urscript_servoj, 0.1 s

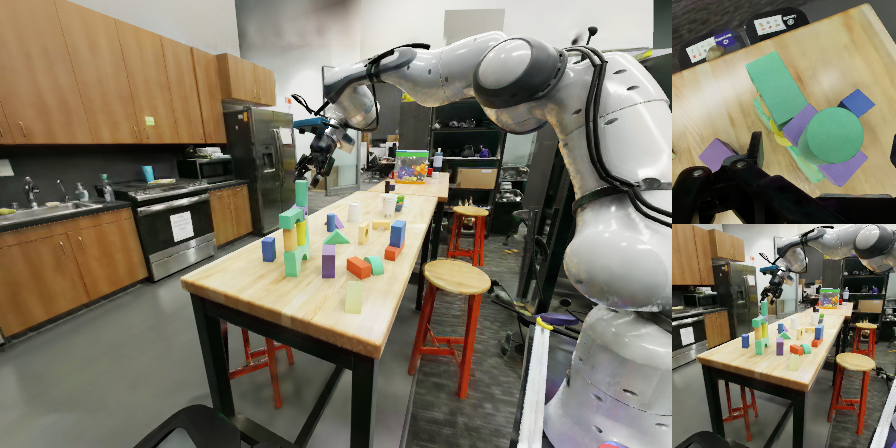R joints -36 32 30 -72 20 99 86, 707 -33 248, 8 58 -81, 99 -16 -2, 87. Camera 146 496 373, 60 -74 -31, -77 -63 0
servoj([-0.6226, 0.5577, 0.5303, -1.2529, 0.3468, 1.7309, 1.5057])
rq_move(0)

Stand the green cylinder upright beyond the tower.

servoj([-0.6204, 0.5558, 0.5370, -1.2793, 0.3604, 1.7695, 1.4917])
rq_move(13)
